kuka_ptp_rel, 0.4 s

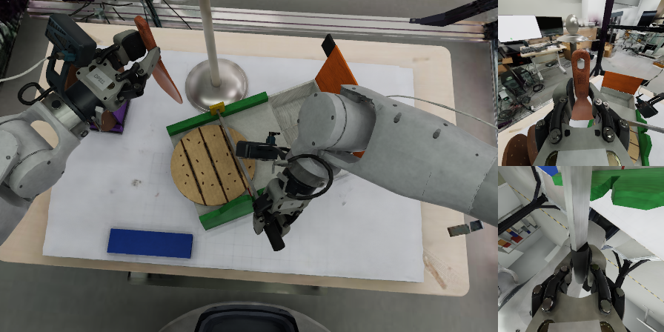R joints 15 -74 -34 -82 70 19 68, 318 25 168, -50 40 -77, 21 -80 -56, 13. L joints 64 -28 -56 -103 22 -13 0, 554 219 339, 78 -63 2, -63 -77 3, 25. Camera 192 37 906, 31 2 -95, 8 -100 0

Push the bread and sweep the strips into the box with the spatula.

R: GRIP(0.0)
L: PTP_REL {A1 6.40, A2 6.44, A3 -0.56, A4 -1.55, A5 -1.77, A6 -8.96, A7 6.53}
L: GRIP(0.0)
